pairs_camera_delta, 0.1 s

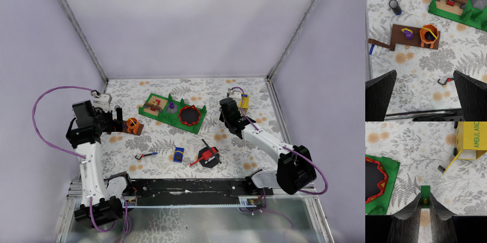R 225 -44 954, 11 -43 89, 99 14 -5, 14. L -315 3 820, 7 -32 94, 100 6 -6, 88. Camera 965, -2 -51 -86

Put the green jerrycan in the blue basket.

R: position x=-22 y=+35 z=-5 rotation rx=-14.2 ry=+2.0 rz=+2.2 grip=-14 | L: position x=+0 y=+0 z=+0 rotation rx=+0.0 ry=+0.0 rz=+0.1 grip=+1
